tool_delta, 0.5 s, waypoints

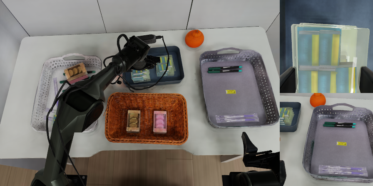R 300 583 123, -4 48 87, 100 -3 6, 100. L -45 783 456, -2 97 25, 99 -1 12, 64. Camera 864, -5 92 40, 100 6 0

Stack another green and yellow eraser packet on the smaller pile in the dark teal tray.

R500500500 L498500515500500501489
